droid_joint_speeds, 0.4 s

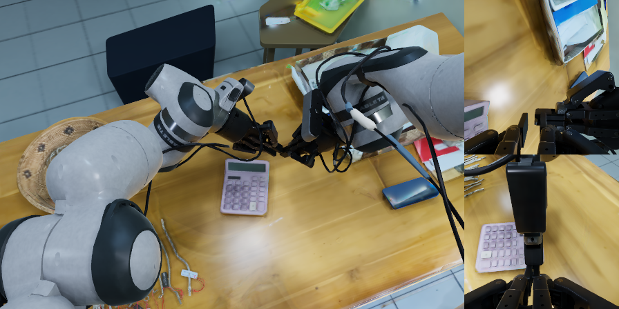R joints -10 13 9 -138 77 146 -133, 528 -230 117, 31 57 -76, 88 -47 0, 6. L joints -12 52 -24 -81 -38 124 23, 541 -207 123, -36 -68 -64, -29 -57 76, 19. Camera 62 85 1039, 47 -18 -86, -35 -94 0

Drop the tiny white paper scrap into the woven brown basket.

[0.00, 0.00, 0.00, 0.00, 0.00, 0.00, -0.01, 1.00, 0.00, -0.01, 0.00, -0.02, 0.00, 0.02, 0.00, 1.00]
